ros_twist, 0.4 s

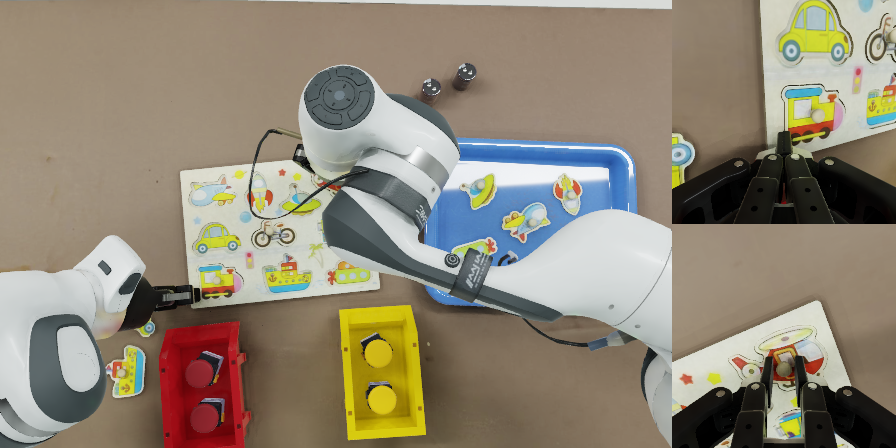R 616 -17 20, 0 0 -100, -30 -95 0, 21. L 429 207 19, 7 -45 -89, 9 -89 45, 1. Camera 423 -11 867, 14 0 -99, 0 -100 1

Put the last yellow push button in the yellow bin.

right_twist: {linear: {x: -0.002, y: -0.003, z: 0.066}, angular: {x: 0.00, y: 0.00, z: 0.11}}
right_gripper: {position: 0.028}
left_twist: {linear: {x: 0.000, y: 0.000, z: 0.000}, angular: {x: 0.00, y: 0.00, z: 0.00}}
left_gripper: {position: 0.000}
